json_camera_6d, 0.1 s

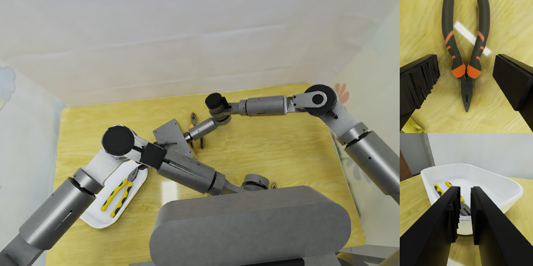R -184 98 770, -87 49 7, -44 -83 34, 12. L 74 253 745, -14 51 85, -73 -64 26, 65. Camera 824, 0 -38 -93
{"right": {"position": [-0.184, 0.098, 0.770], "rotation": [-0.227, -0.258, -0.939, -0.445, -0.830, 0.335], "gripper": 0.012}, "left": {"position": [0.074, 0.253, 0.745], "rotation": [-0.672, 0.583, -0.458, -0.727, -0.635, 0.259], "gripper": 0.065}}

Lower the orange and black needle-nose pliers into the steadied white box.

{"right": {"position": [-0.183, 0.100, 0.773], "rotation": [-0.239, -0.249, -0.939, -0.446, -0.830, 0.334], "gripper": 0.012}, "left": {"position": [0.073, 0.256, 0.749], "rotation": [-0.668, 0.584, -0.460, -0.730, -0.633, 0.257], "gripper": 0.065}}
